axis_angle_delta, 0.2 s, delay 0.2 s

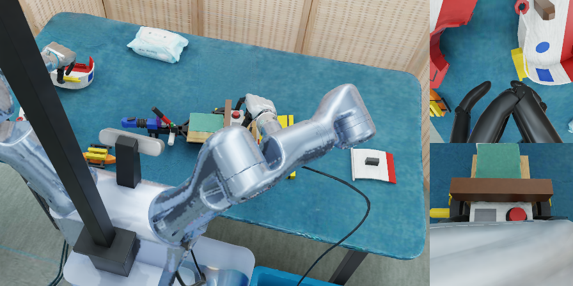R 420 -137 103, -12 68 -72, 98 20 3, 80, tips -13 81 132, -25 146 145, -25 80 84, -39 82 69, -57 80 62. L 445 417 104, -3 -19 -98, 100 6 -5, 27, tips 26 93 114, 56 115 139, 46 80 85, 53 84 62, 67 80 48. Camera -353 -277 1058, 57 15 -80, 27 -96 1

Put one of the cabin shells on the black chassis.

right position: 0.1 -0.7 1.0; rotation: 0.92 0.37 0.11 0.5; gripper: 8.8; thumb: 0.0 0.0 0.0; index: 0.0 -0.1 0.0
left position: 1.4 3.2 0.1; rotation: 0.94 0.21 -0.27 5.5; gripper: 2.4; thumb: 0.0 0.0 0.0; index: 0.0 0.0 0.0
